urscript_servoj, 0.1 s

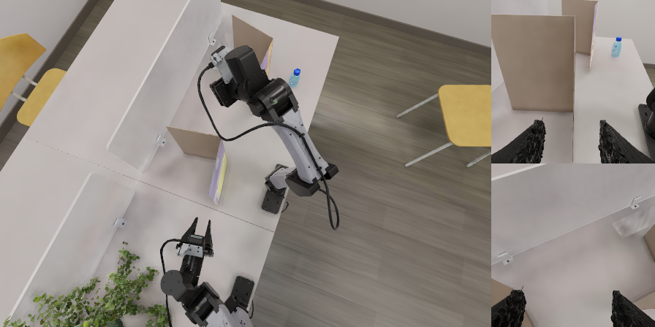R joints -30 74 111 -75 -1 -2, 264 -373 416, 69 -36 -63, -47 -88 0, 59. L joints -21 49 30 4 58 13, 188 3 255, 17 -98 -14, -99 -17 0, 39. Camera 47 9 1059, 10 -27 -96, -94 -35 0
servoj([-0.5177, 1.2981, 1.9313, -1.3122, -0.0226, -0.0272]) # right
rq_move(96) # right
servoj([-0.3608, 0.8620, 0.5286, 0.0764, 1.0115, 0.2183]) # left
rq_move(150) # left

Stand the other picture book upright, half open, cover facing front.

halt
